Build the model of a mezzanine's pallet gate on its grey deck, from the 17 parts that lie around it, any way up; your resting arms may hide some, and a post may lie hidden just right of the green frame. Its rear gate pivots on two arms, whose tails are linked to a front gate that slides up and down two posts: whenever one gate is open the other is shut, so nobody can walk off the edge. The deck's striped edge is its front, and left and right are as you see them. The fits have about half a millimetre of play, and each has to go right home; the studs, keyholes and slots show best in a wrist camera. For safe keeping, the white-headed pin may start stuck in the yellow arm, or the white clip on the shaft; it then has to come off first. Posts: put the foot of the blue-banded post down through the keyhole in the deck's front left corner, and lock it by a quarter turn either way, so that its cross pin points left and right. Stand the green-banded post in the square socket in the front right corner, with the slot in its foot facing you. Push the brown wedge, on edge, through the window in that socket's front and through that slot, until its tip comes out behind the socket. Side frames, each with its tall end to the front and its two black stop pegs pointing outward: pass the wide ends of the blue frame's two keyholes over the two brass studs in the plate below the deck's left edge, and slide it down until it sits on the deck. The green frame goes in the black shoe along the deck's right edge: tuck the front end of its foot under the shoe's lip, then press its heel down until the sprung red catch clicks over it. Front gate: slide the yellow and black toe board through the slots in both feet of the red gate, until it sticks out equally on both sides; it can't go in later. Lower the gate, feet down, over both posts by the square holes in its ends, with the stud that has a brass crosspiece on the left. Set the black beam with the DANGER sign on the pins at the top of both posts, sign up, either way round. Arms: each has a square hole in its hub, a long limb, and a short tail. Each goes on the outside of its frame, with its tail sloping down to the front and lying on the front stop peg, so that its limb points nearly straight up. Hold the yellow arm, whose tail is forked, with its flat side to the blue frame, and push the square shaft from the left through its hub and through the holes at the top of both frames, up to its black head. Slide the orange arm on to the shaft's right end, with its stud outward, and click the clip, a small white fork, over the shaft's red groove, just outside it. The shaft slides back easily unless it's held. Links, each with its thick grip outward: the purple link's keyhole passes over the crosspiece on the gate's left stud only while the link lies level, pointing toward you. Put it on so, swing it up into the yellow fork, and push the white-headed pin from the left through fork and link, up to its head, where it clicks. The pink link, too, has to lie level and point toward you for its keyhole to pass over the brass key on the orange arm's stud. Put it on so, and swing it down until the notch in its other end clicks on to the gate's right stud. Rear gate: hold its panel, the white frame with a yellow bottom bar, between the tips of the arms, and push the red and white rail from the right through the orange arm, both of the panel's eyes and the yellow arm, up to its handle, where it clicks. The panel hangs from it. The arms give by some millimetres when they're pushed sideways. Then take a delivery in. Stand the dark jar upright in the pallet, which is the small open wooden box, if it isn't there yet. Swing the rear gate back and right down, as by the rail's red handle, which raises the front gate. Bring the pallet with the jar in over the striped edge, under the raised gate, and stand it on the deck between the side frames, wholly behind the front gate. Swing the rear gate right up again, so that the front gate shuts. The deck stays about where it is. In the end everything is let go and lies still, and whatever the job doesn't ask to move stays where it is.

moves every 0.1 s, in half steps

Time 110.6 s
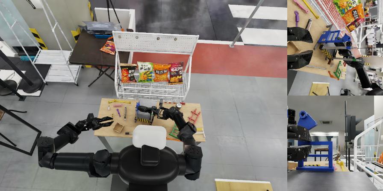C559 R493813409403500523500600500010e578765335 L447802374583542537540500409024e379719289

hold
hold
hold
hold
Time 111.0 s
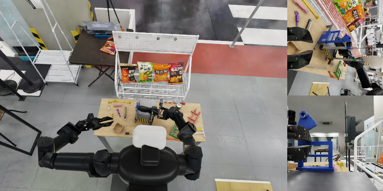C559 R494812409403500523500600499010e578765335 L447802374583542537540500409024e379719289

R498506500502500498491
R498508500
R498510500499500496491
R498510500
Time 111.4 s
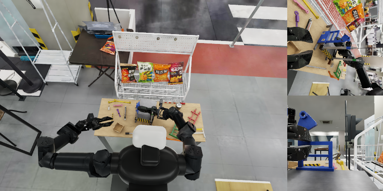C559 R493814409403501523501600500010e577764336 L447802374583542537540500409024e379719289

R500506500
R500506500
R500506500
R500506500
R500506500
R500506500
R500506500
R500506500
R500506500502500498515
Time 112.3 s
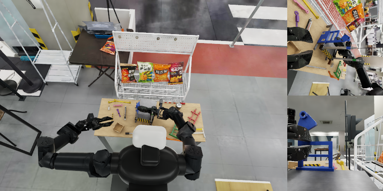C559 R493814409403501523501600499011e577764336 L447802374583542537540500409024e379719289

R500506500502500498515
R500506500502500498512
R499502496500500500505
R497500497
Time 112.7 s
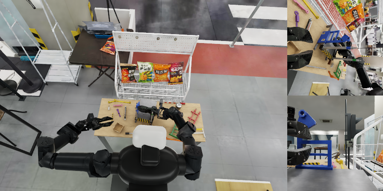C559 R494815409403502523503600500023e577764336 L447802374583542537540500409024e379719289

R497500497
R497498497
R497498497
hold
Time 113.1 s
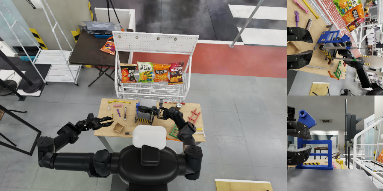C559 R494815409403502523503600500023e578765335 L447802374583542537540500409024e379719289

hold
R511498495
R525496492
R551498488
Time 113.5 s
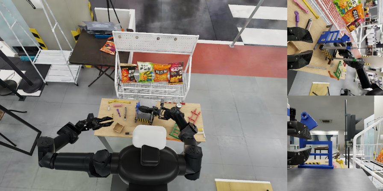C559 R497814408403502523502600500023e581765334 L447802374583542537540500409024e379719289

R564498483
R542500488
R533504484502488489500
R539506475507478478500
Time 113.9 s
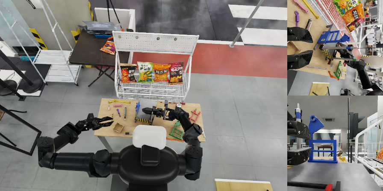C559 R507815405402507518507600501023e588764333 L447802374583542537540500409024e379719289

R559504480512478471500
R556504477510476471500
R551506474510474471500
R552504478510474471500
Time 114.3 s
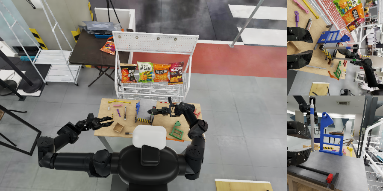C559 R518817400403524505525596510023e594758336 L447802374583542537540500409024e379719289

R556506475509476469500
R554506475510476471500
R556508475510474471500
R554508475510474471500
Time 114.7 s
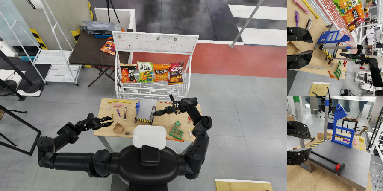C559 R531820394413547489544587523023e600750338 L447802374583542537540500409024e379719289

R554506475512474471500
R555506473510474471500
R553506473510476471500
R556508475509476469500
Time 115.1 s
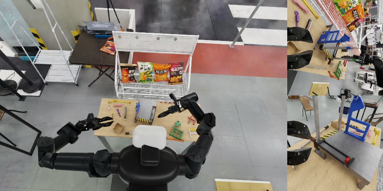C559 R541822390425563480554576536023e605744338 L447802374583542537540500409024e379719289

R558508474509474469500
R554506475510474471500
R555506473510474471500
R557508473510474471500
